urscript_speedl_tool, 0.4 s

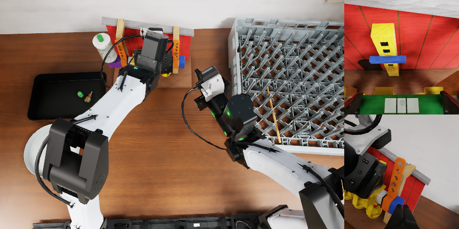R 75 570 348, -45 5 89, 86 -24 45, 3. L -57 645 461, 1 64 77, 100 0 -1, 70. Camera 792, 0 93 36, 100 0 0

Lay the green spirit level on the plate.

speedl(in_tool([0.000, 0.000, 0.000, 0.00, 0.00, 0.00]), a=5) # right
rq_move(249) # right
speedl(in_tool([0.009, -0.040, -0.055, -0.01, 0.00, 0.00]), a=5) # left
rq_move(99) # left
